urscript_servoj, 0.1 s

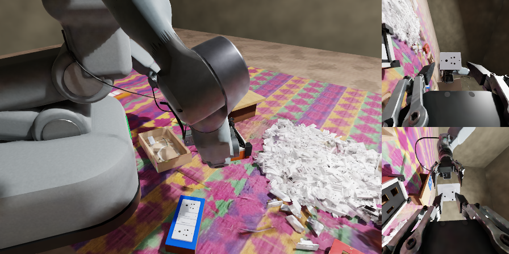R joints -32 41 -64 82 -64 4 55, 329 -4 269, 29 95 6, -17 0 98, 31. L joints 65 -45 14 -81 -91 24 54, 327 37 269, 32 -94 6, -18 0 98, 77. Camera -5 -793 663, 28 81 -51, 95 -32 0
servoj([-0.5546, 0.7117, -1.1158, 1.4316, -1.1203, 0.0630, 0.9522]) # right
rq_move(178) # right
servoj([1.1307, -0.7829, 0.2364, -1.4215, -1.5884, 0.4164, 0.9375]) # left
rq_move(63) # left

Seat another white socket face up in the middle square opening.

rq_move(255) # right
servoj([1.1263, -0.7932, 0.2381, -1.4248, -1.5879, 0.4174, 0.9243]) # left
rq_move(62) # left
